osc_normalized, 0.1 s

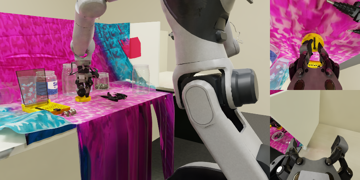R 351 -452 340, 89 37 -28, 37 -93 -3, 121. L 457 234 28, -1 1 -100, -97 -26 1, 15. Camera -429 1017 274, 58 -79 -19, -81 -59 0

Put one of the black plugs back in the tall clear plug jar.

[0.000, 0.000, 0.000, 0.000, 0.000, 0.000, -1.00, -0.004, -0.048, 0.062, -0.001, -0.011, 0.081, 0.75]
